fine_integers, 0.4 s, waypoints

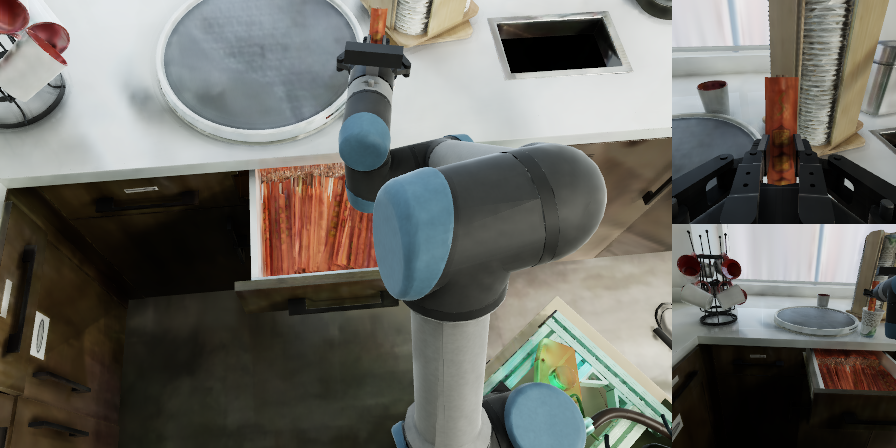R 638 -252 179, 66 -71 -25, -73 -68 0, 20. Camera 124 278 918, 34 -29 -90, -65 -76 0
63765,-25198,17899,19850,-8621,15294,2023

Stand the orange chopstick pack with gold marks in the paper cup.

63704,-25167,17617,19780,-8733,15324,3422
